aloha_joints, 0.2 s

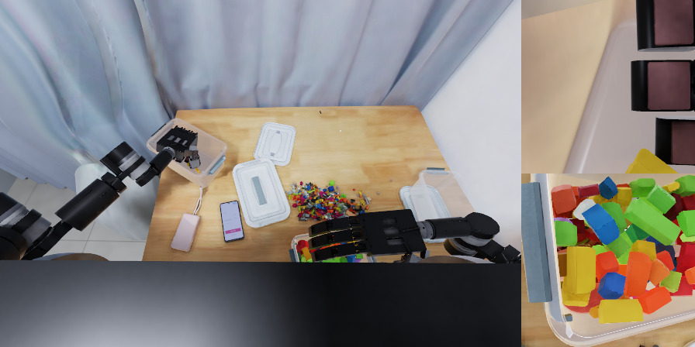R joints 116 -39 -143 -90 147 62 -108, 233 -292 197, -77 47 -43, 63 68 -38, 115, tips -35 85 168, 62 207 224, 58 235 200, 56 254 168. L joints 39 70 146 59 -4 -28 143, 666 321 58, 14 -69 -71, -69 -59 42, 17, tips -19 -99 157, -32 -129 147, -41 -132 110, -40 -149 84. Torso joints 17. Base. Camera 114 1 904, 50 1 -86, 1 -100 0
[0.680, 1.220, 2.556, 1.035, -0.072, -0.492, 2.494, 0.14, -0.019, -0.099, 0.157, -0.032, -0.129, 0.147, -0.041, -0.132, 0.110, -0.040, -0.149, 0.084, 2.027, -0.672, -2.497, -1.563, 2.560, 1.080, -1.891, 0.99, -0.035, 0.085, 0.168, 0.062, 0.207, 0.224, 0.058, 0.235, 0.200, 0.056, 0.254, 0.168, 0.017, 0.000, 0.000, 0.000]

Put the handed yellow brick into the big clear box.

[0.690, 1.236, 2.553, 0.993, -0.043, -0.459, 2.476, 0.13, -0.020, -0.099, 0.157, -0.032, -0.129, 0.147, -0.040, -0.132, 0.110, -0.039, -0.150, 0.084, 2.028, -0.672, -2.497, -1.564, 2.560, 1.080, -1.891, 0.98, -0.035, 0.085, 0.168, 0.062, 0.207, 0.224, 0.058, 0.235, 0.200, 0.056, 0.254, 0.168, 0.017, 0.000, 0.000, 0.000]
